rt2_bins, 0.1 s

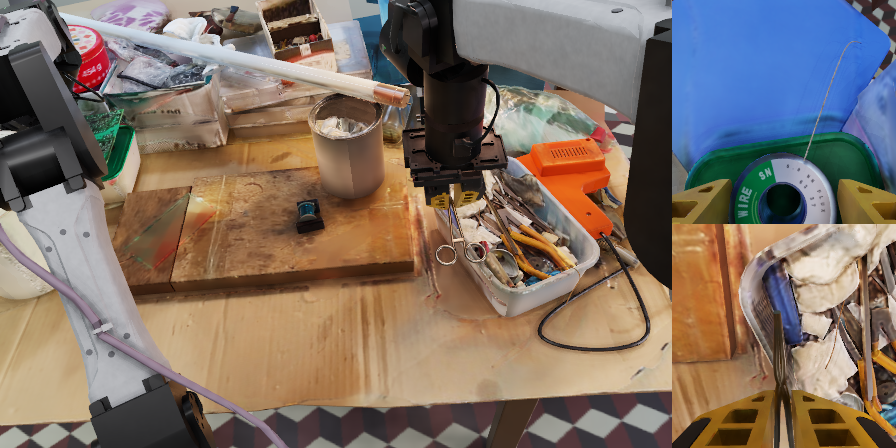R 338 14 116, 7 -2 -100, 21 -98 3, 7. L 397 655 106, -10 66 -74, 99 13 -1, 52. Camera -83 -2 573, 61 24 -76, 22 -97 -12

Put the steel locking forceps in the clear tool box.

0 130 122 128 129 128 141 255 128 128 128 128 128 128 148
